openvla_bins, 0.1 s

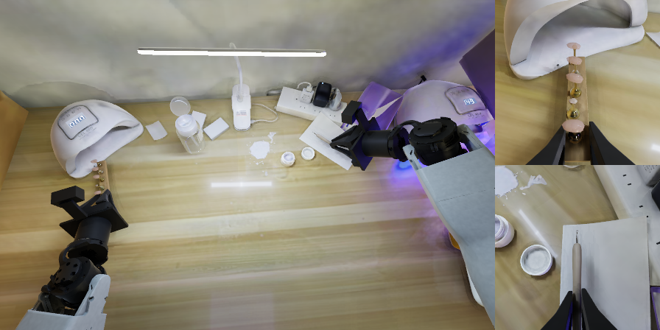R 222 -53 578, -51 -8 86, 62 -73 30, 8. L -340 74 541, -29 -59 76, 95 -30 13, 19. Camera 559, 1 -38 -92

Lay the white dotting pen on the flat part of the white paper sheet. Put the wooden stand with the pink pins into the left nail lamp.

128 128 128 128 128 128 0 129 128 128 127 129 127 38
